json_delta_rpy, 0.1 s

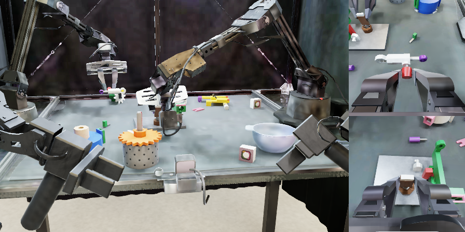R 17 31 70, 73 5 -68, 12 -99 5, 24. L 212 197 91, -75 -9 -66, -11 99 -1, 15. Camera -1022 106 369, 95 -11 -30, -12 -99 0

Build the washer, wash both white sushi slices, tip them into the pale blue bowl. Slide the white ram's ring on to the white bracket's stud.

{"right": {"grip": 0.00}, "left": {"grip": 0.00}}
